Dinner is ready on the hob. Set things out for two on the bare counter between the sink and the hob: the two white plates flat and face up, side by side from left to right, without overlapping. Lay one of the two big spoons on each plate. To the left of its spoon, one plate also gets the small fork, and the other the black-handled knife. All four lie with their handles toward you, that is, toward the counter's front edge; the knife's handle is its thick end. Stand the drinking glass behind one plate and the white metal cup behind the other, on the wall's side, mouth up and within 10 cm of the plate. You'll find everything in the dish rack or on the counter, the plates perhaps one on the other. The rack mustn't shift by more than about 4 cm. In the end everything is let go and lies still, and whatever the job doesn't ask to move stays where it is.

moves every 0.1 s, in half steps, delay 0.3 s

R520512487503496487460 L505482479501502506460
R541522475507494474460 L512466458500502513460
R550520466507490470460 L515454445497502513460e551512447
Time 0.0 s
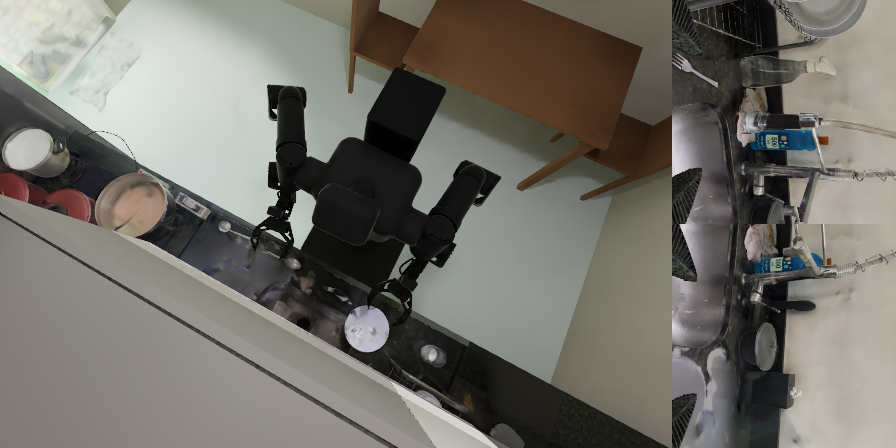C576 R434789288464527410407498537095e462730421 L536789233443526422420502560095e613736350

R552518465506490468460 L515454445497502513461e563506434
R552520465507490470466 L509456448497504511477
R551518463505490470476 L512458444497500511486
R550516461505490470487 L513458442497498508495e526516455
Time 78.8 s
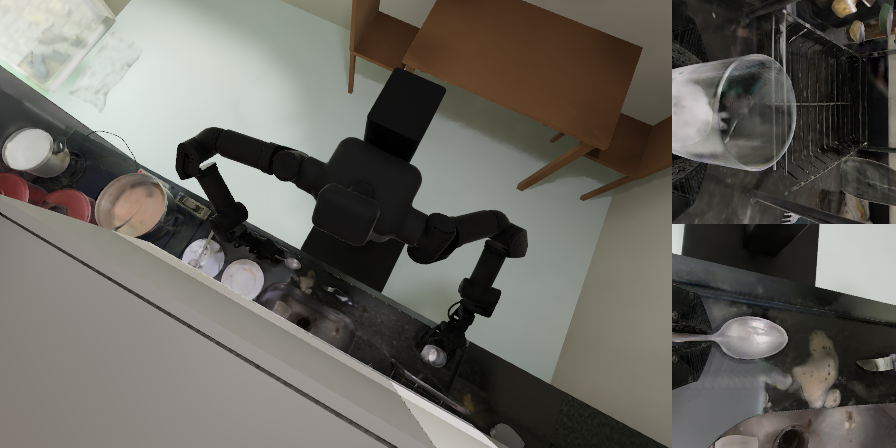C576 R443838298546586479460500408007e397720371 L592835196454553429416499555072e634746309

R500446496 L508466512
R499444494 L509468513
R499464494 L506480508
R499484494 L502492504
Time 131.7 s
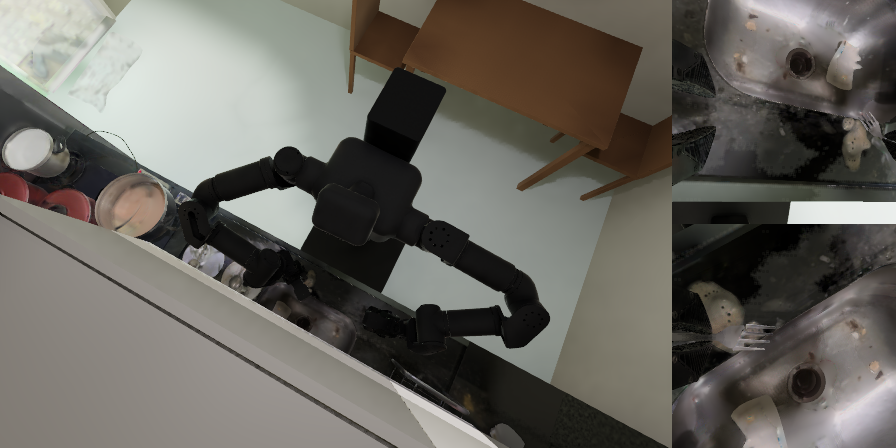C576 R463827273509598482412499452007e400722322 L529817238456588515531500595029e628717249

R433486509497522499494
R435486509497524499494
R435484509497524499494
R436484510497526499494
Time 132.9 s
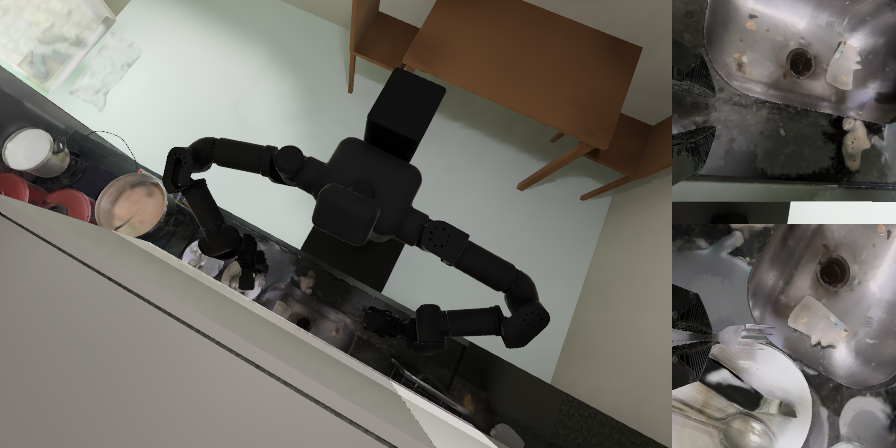C576 R422821283499598479400499502007e394714357 L529817238456588515531500595029e628717249

R429496507497520499494
R429498507498518501494
R430500509498518501494
R429502507498516501494
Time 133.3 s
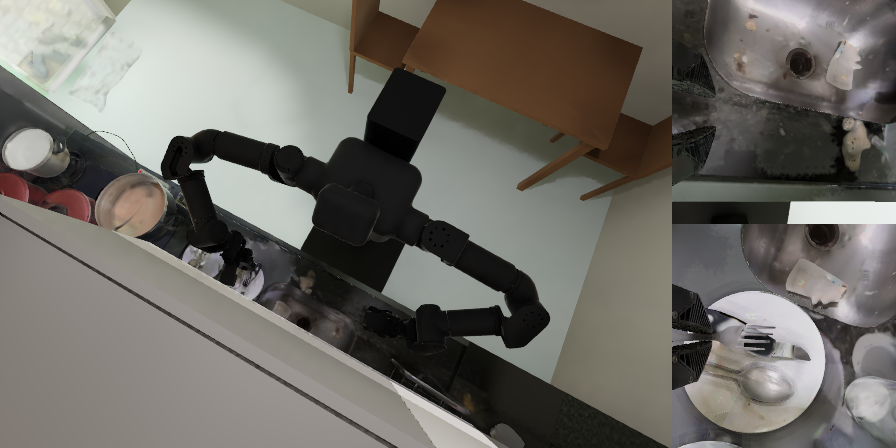C576 R409821286495598479402499518007e395713364 L529817238456588515531500595029e628717249

R429504507498514501494
R431504506497514499494
R432506508497514499494
R430506509498512501494
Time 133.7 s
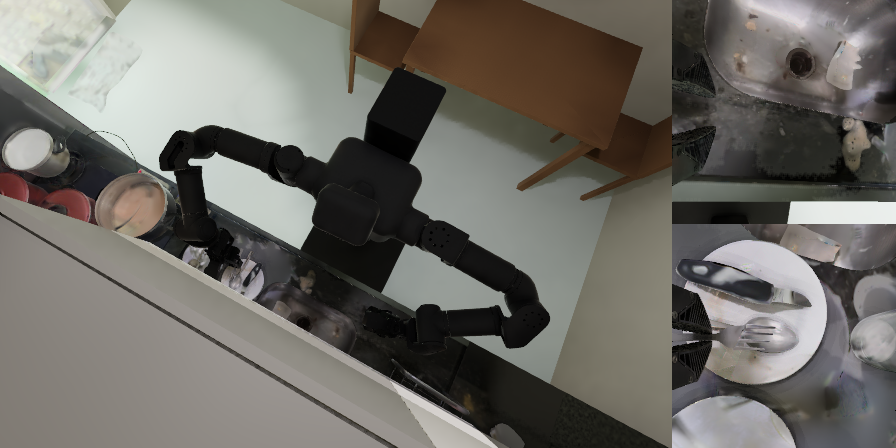C576 R395822289493598480404499529007e396713367 L529817238456588515531500595029e628717249

R433508509498512501494
R433510509500512500494
R437512508500512500494
R442512505500510500494
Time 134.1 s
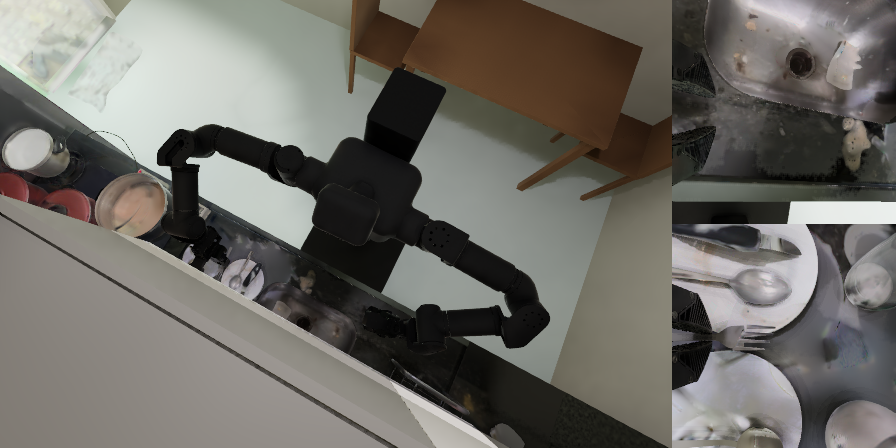C576 R381824292491598480407499537007e396713368 L529817238456588515531500595029e628717249

R465508502498506501494
R472510498498506501494
R474514498
R472514498498504501494
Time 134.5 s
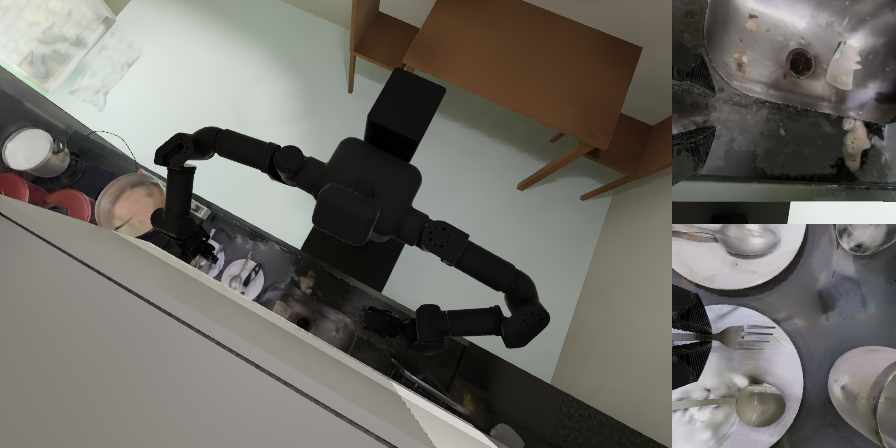C576 R369827295490598482410499544007e395713366 L529817238456588515531500595029e628717249

R482510496
R493512495
R496512493
R498512492
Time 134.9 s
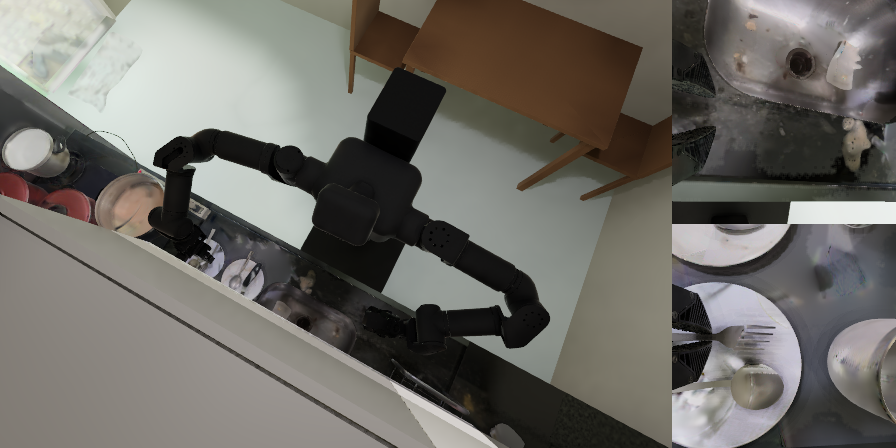C576 R364830296489598482412499547007e395714364 L529817238456588515531500595029e628717249

R498512492
R498512492499502498494
R498514492
R499508489
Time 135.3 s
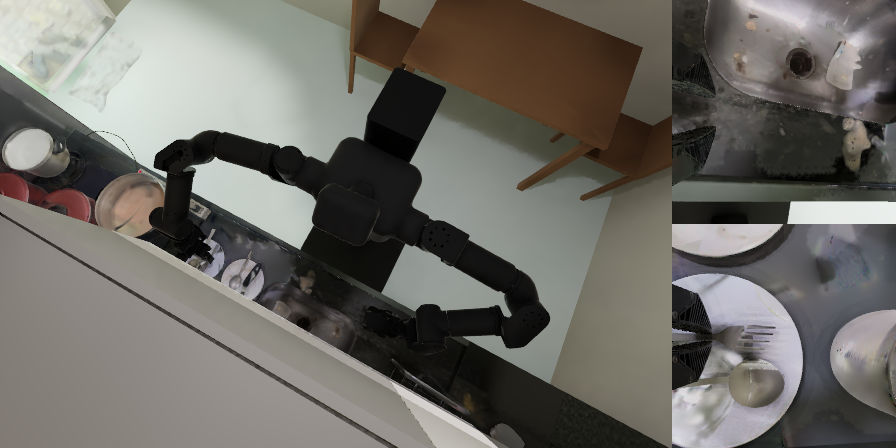C576 R363833296489598482412499548007e395715363 L529817238456588515531500595029e628717249

R503502492
R504500494
R504500494
R504500494
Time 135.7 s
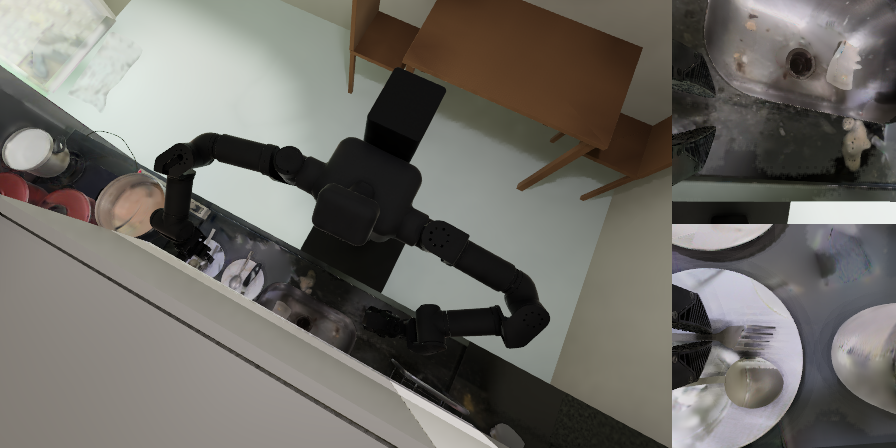C576 R362835296489598483413499549007e395716361 L529817238456588515531500595029e628717249

R504500494
R504500494
R504500494
R504500494
R504500494
R504500494
R504500494
R504500494
R504500495
R504498495498498501520
R504498494498498501520
R502496495500500500516
R497496495498500501507
R497474495
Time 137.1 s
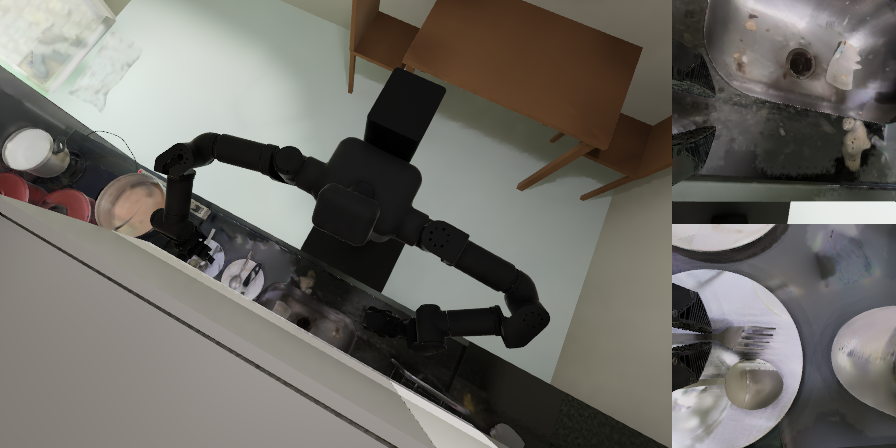C576 R363835296489598482412499548014e395716362 L529817238456588515531500595029e628717249

R498452496
R496436493
R495434491
R496434493
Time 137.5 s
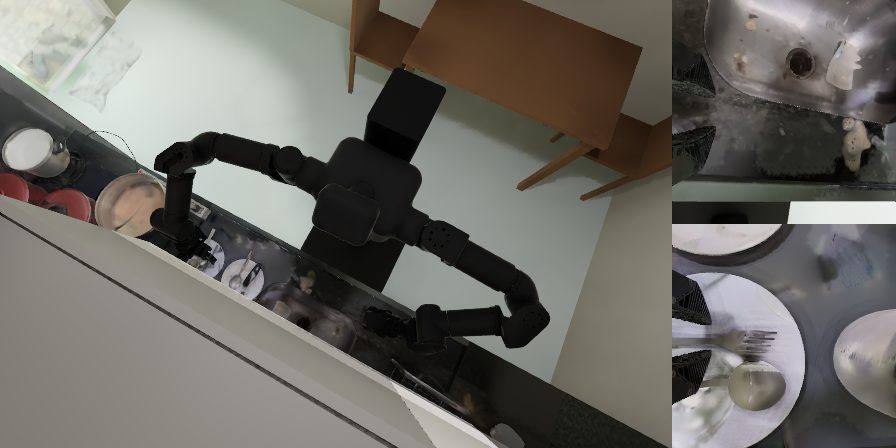C576 R363833297489598483412499548025e395715363 L529817238456588515531500595029e628717249

R495434496
R495432496
R497432495
R496458493
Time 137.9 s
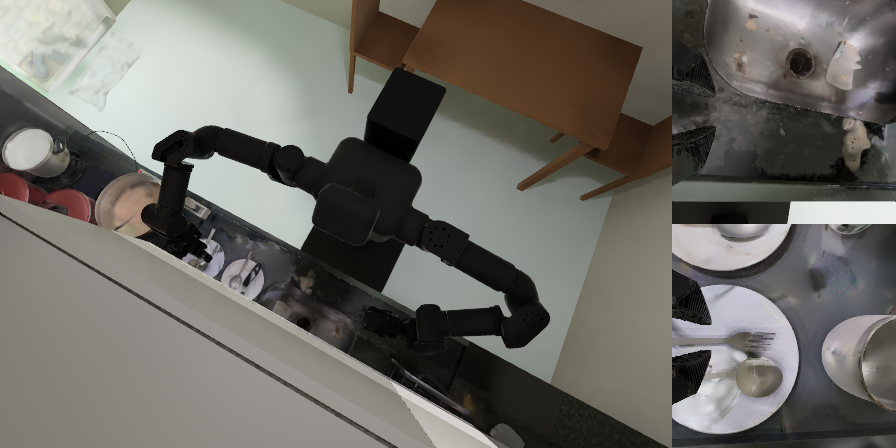C576 R364821297490598483412499548025e396712367 L529817238456588515531499595029e628717249

R494482492
R498494496
R498496496
R498496496
